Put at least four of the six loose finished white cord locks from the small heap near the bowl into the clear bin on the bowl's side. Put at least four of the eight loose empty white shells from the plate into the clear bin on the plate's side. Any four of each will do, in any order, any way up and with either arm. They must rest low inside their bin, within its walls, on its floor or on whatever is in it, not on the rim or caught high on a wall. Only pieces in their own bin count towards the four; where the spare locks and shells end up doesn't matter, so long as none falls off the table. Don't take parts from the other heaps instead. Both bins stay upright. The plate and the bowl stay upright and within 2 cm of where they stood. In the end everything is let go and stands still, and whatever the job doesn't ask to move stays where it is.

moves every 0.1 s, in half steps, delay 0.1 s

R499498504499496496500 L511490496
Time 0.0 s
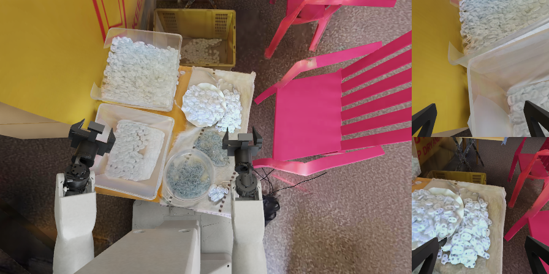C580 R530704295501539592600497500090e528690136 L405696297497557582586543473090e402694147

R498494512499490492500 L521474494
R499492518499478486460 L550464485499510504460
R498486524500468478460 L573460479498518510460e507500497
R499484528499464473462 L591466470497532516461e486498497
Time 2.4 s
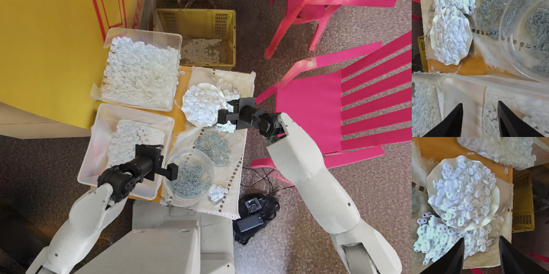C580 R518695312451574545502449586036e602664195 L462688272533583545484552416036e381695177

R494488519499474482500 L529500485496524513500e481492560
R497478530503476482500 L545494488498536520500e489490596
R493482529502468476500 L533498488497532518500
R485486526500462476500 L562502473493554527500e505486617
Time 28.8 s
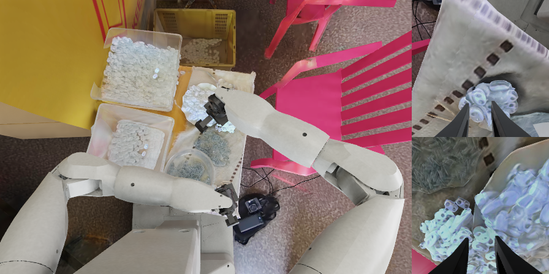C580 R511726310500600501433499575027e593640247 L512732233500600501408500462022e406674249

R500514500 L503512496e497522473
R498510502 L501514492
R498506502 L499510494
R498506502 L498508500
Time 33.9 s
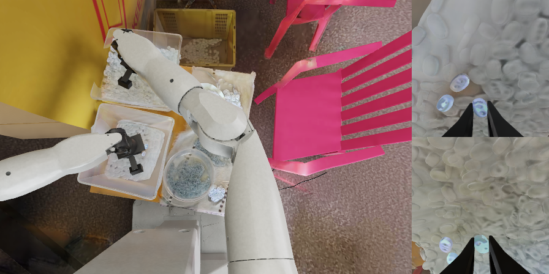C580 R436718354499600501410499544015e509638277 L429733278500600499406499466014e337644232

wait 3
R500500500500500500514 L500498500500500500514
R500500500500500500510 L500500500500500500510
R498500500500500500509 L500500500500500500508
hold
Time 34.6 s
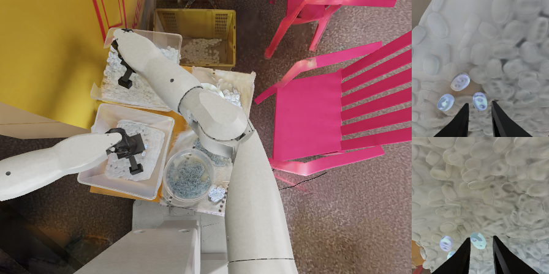C580 R436718354499600501410499544023e509638277 L429733278500600499406500466023e337644232

hold
hold
R498482500 L500476498
R500466500 L502454498
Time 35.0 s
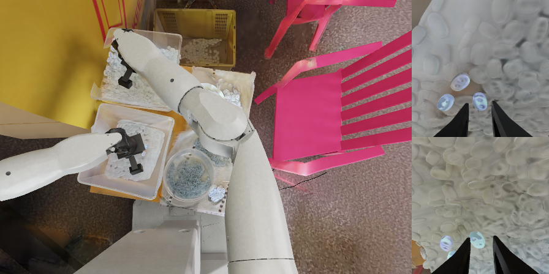C580 R436718354499600501410499544023e510638277 L429733278500600499406500466023e337644232

R516434493 L513410496
R531414487 L521382496
R565414477500498500500 L546374482e503484517
R591426470 L564380473e519494532
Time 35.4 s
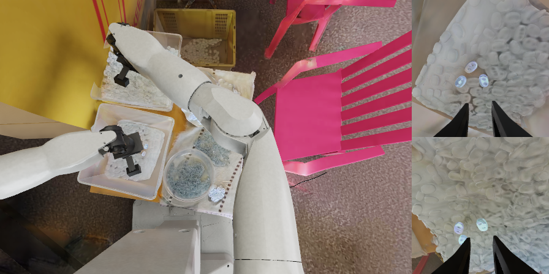C580 R438705351499600500409499542023e519634279 L432715277499600499406499466023e336640234

R610444457500494498500e647482496 L589402455502498500500
R618456446500490500500e651482487 L607418438
R625466438500486500500e655480477 L623430441502500498500
R634472435500484500500e656478468 L627440440502500500500e600502598
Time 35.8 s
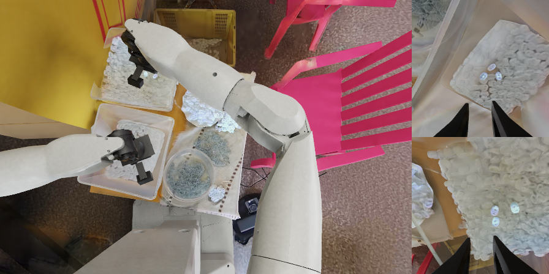C580 R456694343498600501407498538023e544630279 L450695267498600500407498463023e346640245

R643480431500482498500e658476458 L633454439502498500500e619492607
R649486428500480498500e658476448 L639460440504498503500e638488613
R652498424498478498500e656480439 L651470432504496503500e661494607
R653508420498476500500e651484428 L663482422503496505500e688492606
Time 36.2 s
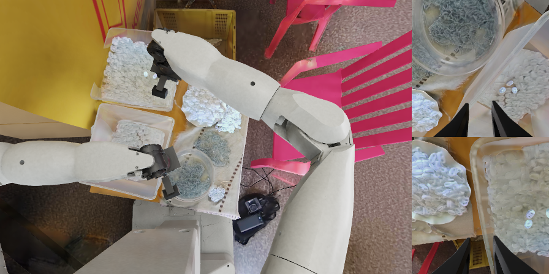C580 R472692335499600501404498529023e562628274 L467689260497600502408498461023e361641258

R653522420500474500500e645490419 L675498412503494507500e711492600
R651532420500474500500e639496409 L690510405503494507500e736492590
R649550420500474500500e627506403 L702532399503494507500e753498575
R643568416498476498500e616514399 L711552390505492507500e768508555
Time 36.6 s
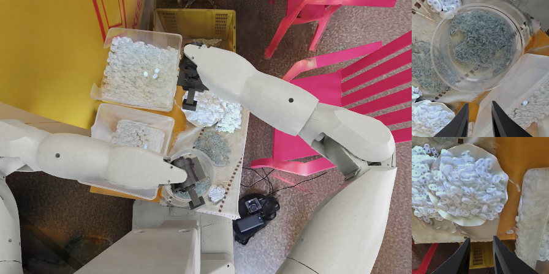C580 R493693325498600502401498516023e582626264 L485688252496600502409497459023e381641269

R625594425496478497500e590526407 L705592391505492507500e757530529
R605610436496480499500e566534419 L697628392505492507500e746556500
R561612456494488499500 L648664413505494507500e684580475
R522600478496492499500 L601692437505494505500e621602449
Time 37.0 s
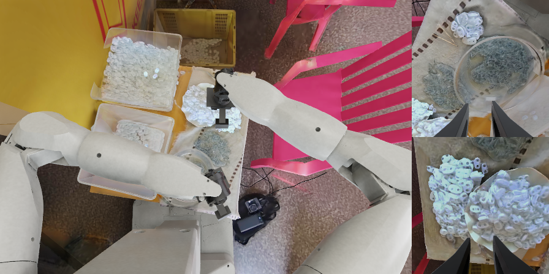C580 R514709315499600502400499502023e596630250 L502696245493600503410495457023e401644272

R492572490498492502500 L560692448503494507500e573612432
R489550496500494500500 L524664460499496506500e528608426
R492532497 L502600478e499578441
R496520497 L499550492
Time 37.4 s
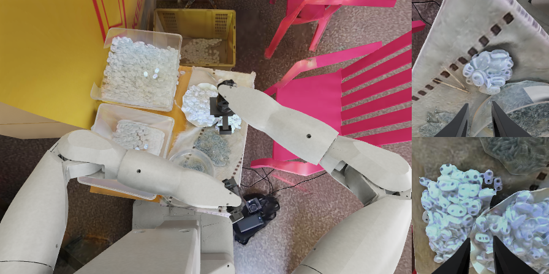C580 R515722313499600501400499498023e596635247 L511725238490599505411493454023e413659264

R497514495 L500518500
R497514495 L502508502e492526476
R497514493 L500510500e491534470
R495514495e495516495 L499514492
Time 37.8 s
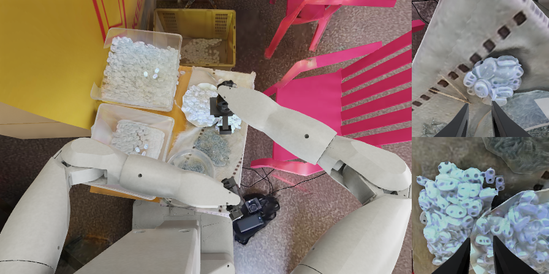C580 R515724314500600502400500498023e595636247 L513728241492599507412496453023e412665259

R495510495e497514495 L491518484
R495510493 L495508493
R497508493 L498502498
R497504495
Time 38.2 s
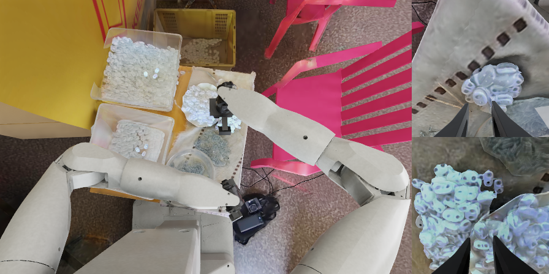C580 R515725313499600501400499498023e595638247 L512731238491599506411494454023e412668256

R496504497
R498502498
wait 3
R501508496 L498506498
R503514496 L499512496
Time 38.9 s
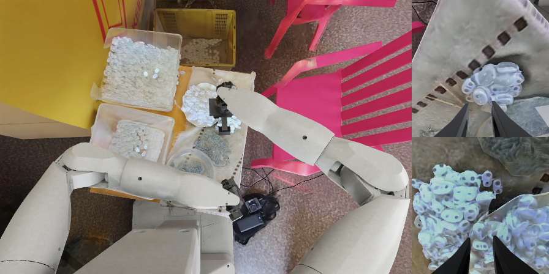C580 R515725313499600502400499498023e595638247 L512731238490599505412494454023e411668256

R503518494 L499514496
R501516496 L501516496e494530468
R498512498 L500514498e492534466
R498510502 L498516491
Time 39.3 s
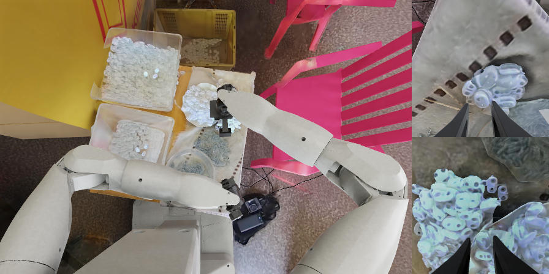C580 R516728312500600501400500497023e594639246 L512732239491599506412494454023e411670254

R498508502 L496512489
R500506500 L498506500
Le497512485
Le497512485
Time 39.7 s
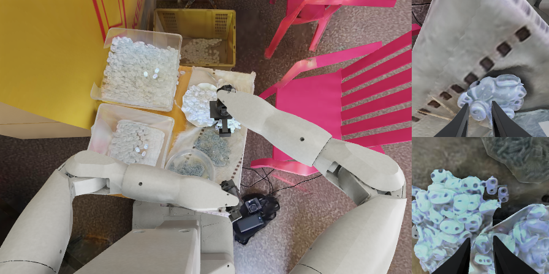C580 R515729312500600501400500497023e594639246 L512734237490599505411493454023e411673251

hold
L499504494
L499504496
hold
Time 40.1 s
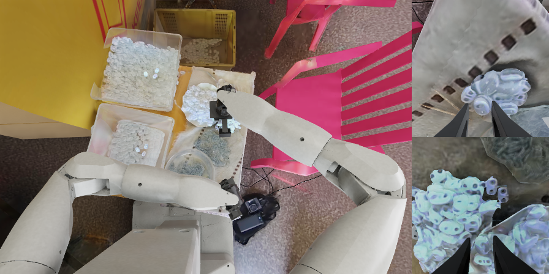C580 R515729312499600501400499497023e594639246 L512734238490599505412494454023e410674250

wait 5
L500502500
hold
hold
R500500502500500500477 L500500500500500500477e496510487
R498500500500500500477 L500500500500500500477e498510487
R498500500500500500488 L499502496498500500487
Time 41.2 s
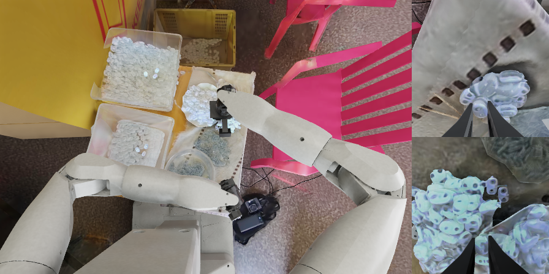C580 R515729312499600501400499498013e594639246 L512735238490599505412494454015e410675249

R498500500500500500488 L500500500500500500487
R498500500500500500488 L498500502500500500487
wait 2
R500492500 L500490502
R500486500 L502480502
R500468502 L498454502
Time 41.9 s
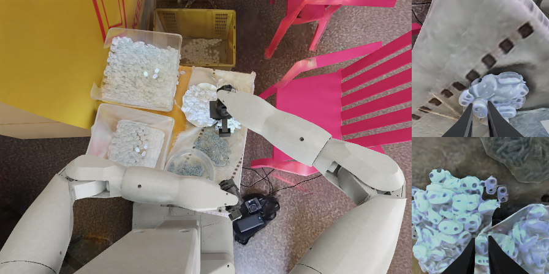C580 R515729312499600501400499497014e594639247 L511734237490599504412493454015e410675248

R500454502 L499428504500502500490
R484420521 L489388518501508496490
R475398538 L477366528501514496490
R447392555502502502490 L450364542501520496490
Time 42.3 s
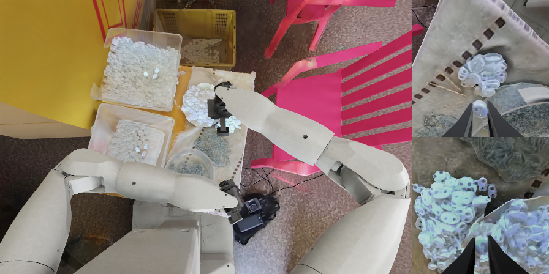C580 R513720312500600499400500498013e594636249 L510719237491600503410493457015e408670254

R429400566504504503490 L430366560501524496490e431378589
R408418571 L403376576501530496490e393376572
R403430574502502500490 L386384589501534496490e368374553
R400444577 L368408600499536496490e343378526
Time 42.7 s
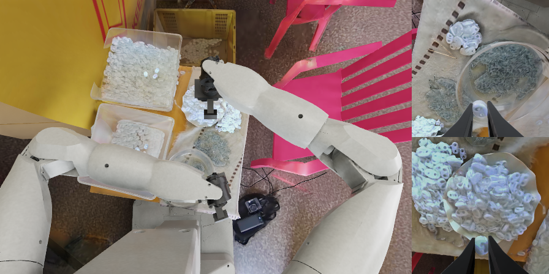C580 R498702326499600500400499501013e583631261 L496697247494600502403494475015e394651266

R396450581502504500490 L357430604499538496490e327384501
R392460580 L346454608497540493490e318394475
R392466580500504500490 L331472611495542495490e308402449
R390478581 L320496617495542493490e307418424
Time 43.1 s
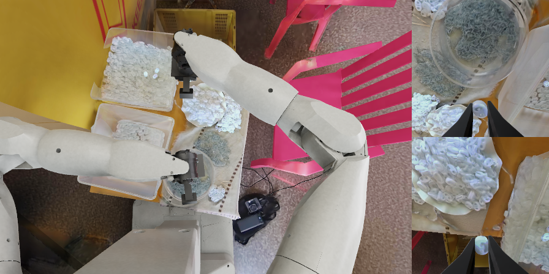C580 R480695341499600500400499504013e563630273 L479689261496600503400497493015e373637267

R385486587500504500490e358482553 L308518626495542493490e310434404
R380502590e341484546 L304552625495538495490e325460389
R373514595e320488538 L301584622495536495490e343484380
R376550587e307504522 L315628611494526497490e376518380
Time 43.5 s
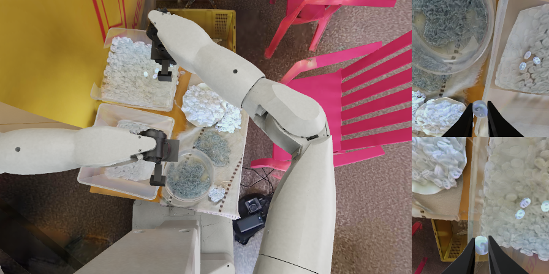C580 R466694352500600500400500506013e545628279 L463692273500600503400499508015e356632260

R381582582e286518505 L333664591494518499490e409546388
R408610560e308532491 L373686550493508503490e452572408
R432632540e329546479 L423690510491502504490e492584433
R452630520e361548472 L474648489492502501490e513576460
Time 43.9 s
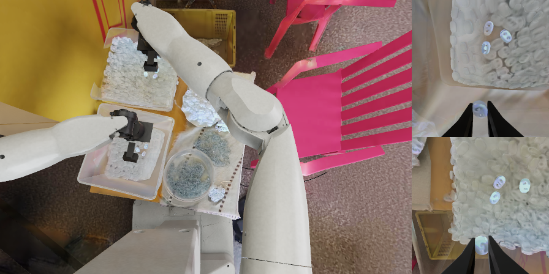C580 R454702364499600501400498506013e523630281 L440714290500600503401499516015e343637245

R471616503e392546470 L501610484494502499490e521562475
R483572495e435530480 L506552491
R489528492 L507512495
R494498499 L507494507
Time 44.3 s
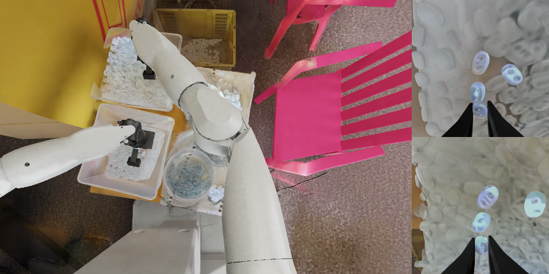C580 R448721364500600500400500505013e506637277 L438734286500600498401500517015e345647240

R502490509 L505494507
R505494505 L504498503
R505496505 L504498501
R504496503 L504498503
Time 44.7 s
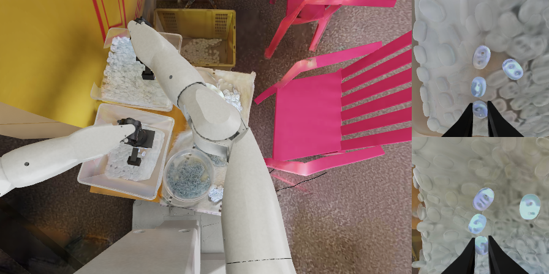C580 R448720364500600500400500505013e506636277 L438733287500600499401500517015e345647240

R502496502
hold
hold
hold
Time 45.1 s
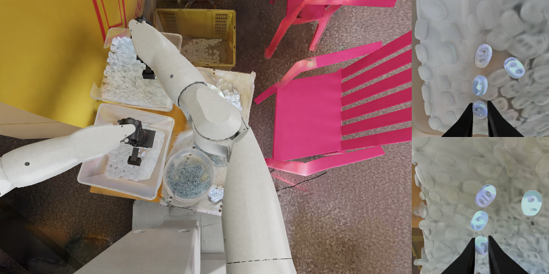C580 R449720364500600500400500505013e506636277 L438733287500600499401500517015e346647240

hold
R500500500500502500514 L500500498500500500514
R500500500500502500509 L500500500500500500509
R500502500500500500507 L500500500500500500507
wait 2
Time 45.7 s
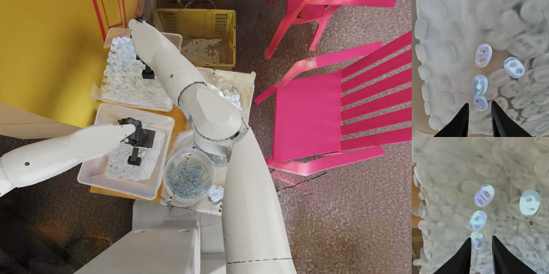C580 R448720364499600500400499506022e506636277 L438733287500600499401500517023e346647240

hold
R498486498 L500478500
R500472500 L500456500
R500444502500500502520 L500410502502500500519
